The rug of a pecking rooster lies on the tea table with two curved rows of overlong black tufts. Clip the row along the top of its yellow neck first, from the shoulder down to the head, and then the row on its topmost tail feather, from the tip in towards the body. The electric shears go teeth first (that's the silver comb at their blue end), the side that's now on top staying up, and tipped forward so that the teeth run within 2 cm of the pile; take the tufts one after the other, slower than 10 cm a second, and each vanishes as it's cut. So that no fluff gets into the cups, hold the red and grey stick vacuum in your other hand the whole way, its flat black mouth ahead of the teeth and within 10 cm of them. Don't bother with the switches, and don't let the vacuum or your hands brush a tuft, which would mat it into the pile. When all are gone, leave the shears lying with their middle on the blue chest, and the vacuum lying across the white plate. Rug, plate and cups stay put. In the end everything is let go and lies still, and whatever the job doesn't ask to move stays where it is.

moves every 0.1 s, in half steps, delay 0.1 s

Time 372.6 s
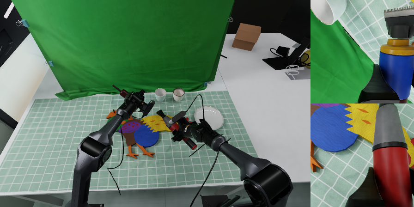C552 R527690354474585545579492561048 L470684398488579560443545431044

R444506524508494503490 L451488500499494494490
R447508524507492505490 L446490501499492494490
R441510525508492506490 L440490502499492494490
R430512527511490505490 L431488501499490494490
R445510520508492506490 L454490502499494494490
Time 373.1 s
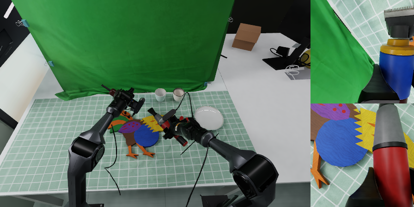C552 R515692359469583547576491564048 L456682398484580558448543426044

R446510521508492506490 L447490502501494496490
R444510522508492506490 L440490499499492497490
R433512526510492507490 L431490498498492496490
R447508520508494506490 L451492500499494494490
R445506523509492504490 L445494498501492496490
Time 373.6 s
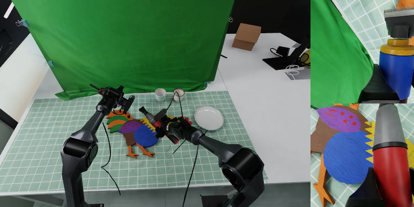C552 R504694362465580549573491568048 L441680399480580556453542423044

R440506527508492503490 L439498497501490496490
R428506533509492504490 L429500497499490494490
R444504524507494505490 L451498500501494496490
R441500529504494501490 L452502503501492496490
R433494536502494497490 L452506503502492497490
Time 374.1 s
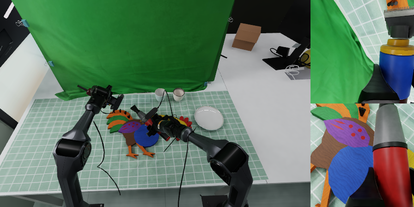C552 R494696367461578550570489571048 L426680398475581553459541419044

R424492542501492496490 L447512502502490497490
R445496527501494496490 L465510505503494495490
R448492522494494491490 L464518509503492495490
R442486523490496486490 L465528512505490496490
R435478528488496482490 L464538514505490496490
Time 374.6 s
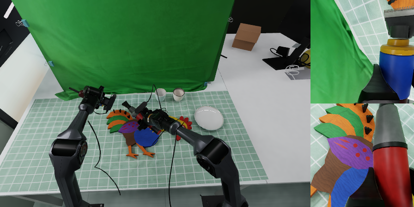C552 R481694375462579548567488573048 L416681397471581551464540416044

R451484515492496487490 L475536512502492497490
R471490497490496486490 L479546512502492497490
R483498486487496484490 L485548514502492497490
R486500485486496485490 L490548515505494496490
R489498485487496486490 L490546515503494495490
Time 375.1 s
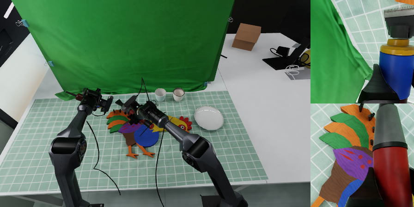C552 R472690378469585542564487575048 L410688398468581549469540414044

R491498484490496490490 L492540512502496497490
R494500488493498493490 L496526509
R495508489496498495490 L500522510
R497516491 L502522508
R498520492 L503526509505498496490
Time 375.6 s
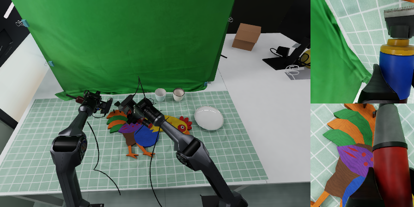C552 R471690376473589537563487577048 L408693398467581548471540413044

R497520493497498498490 L503528507
R495510497 L503530507
R494500498 L505526506
R494502498 L505518506
R494500498 L504512508
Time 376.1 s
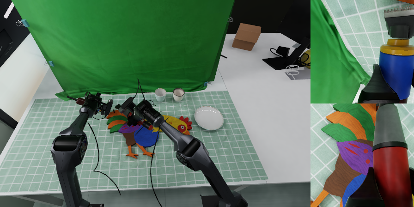C552 R471693375475590535562487577048 L408697398466581548472540413044

R496500499 L504510508
R494500498 L505510506
R494500498 L505508506
R497498498 L504508505
R497498498 L503506502
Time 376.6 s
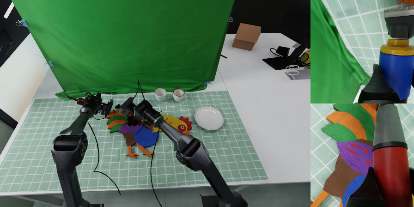C552 R471694375475590535562487577048 L408698399467581549472541413044

L502504501
R500494500
R500494500
R500494500
hold
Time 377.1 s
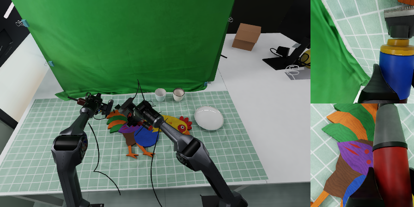C552 R471694375474590536562487577048 L408698399467581549472541413044

hold
hold
R513510506498502499490 L516502501498498499490
R526518511 L530506502
R534516514497504498490 L539506500498490499490
